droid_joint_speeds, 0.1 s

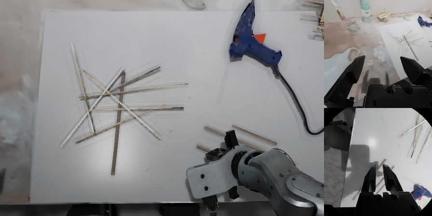R joints -67 -97 84 -51 14 25 36, 155 -151 54, 7 29 -96, 93 32 17, 15. L joints 16 39 75 -50 -15 79 -84, 151 283 156, 74 -31 -59, -33 -94 8, 82. Camera 155 -8 688, 15 -7 -99, 3 -100 8

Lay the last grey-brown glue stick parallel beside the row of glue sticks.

[-0.67, 1.53, 0.31, -0.22, -0.94, 1.24, 0.96, 0.78, 0.00, 0.00, 0.00, 0.00, 0.00, 0.00, 0.00, 0.00]
